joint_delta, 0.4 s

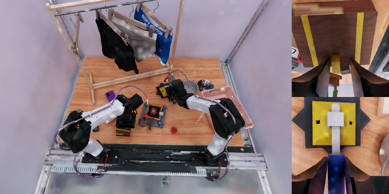R joints 30 101 55 3 9 -1, 393 -109 48, 71 23 -67, 40 -91 11, 26. L joints -41 84 56 -66 -3 51, 174 200 74, -3 7 -100, -100 4 3, 33. Camera -165 40 956, 51 2 -86, 2 -100 -1

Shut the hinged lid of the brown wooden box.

R500500500500500500474 L533475450571514535499
